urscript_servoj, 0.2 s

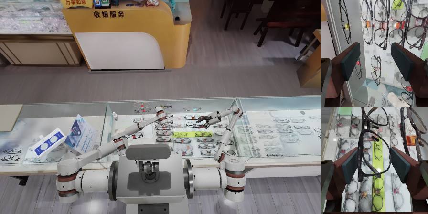R joints 128 -77 -62 -66 35 122 -103, 496 -353 22, 0 67 -74, 100 0 0, 47. L joints -127 -113 156 -89 -5 115 21, 505 -39 144, 37 0 -93, -93 1 -37, 50. Camera -165 -45 1338, 54 0 -84, -2 -100 -1
servoj([2.2294, -1.3414, -1.0835, -1.1581, 0.6163, 2.1329, -1.8060]) # right
rq_move(103) # right
servoj([-2.2177, -1.9738, 2.7149, -1.5469, -0.0887, 2.0155, 0.3636]) # left
rq_move(91) # left

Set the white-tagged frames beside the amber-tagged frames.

servoj([2.2295, -1.3399, -1.0867, -1.1551, 0.6134, 2.1301, -1.8094]) # right
rq_move(248) # right
rq_move(90) # left
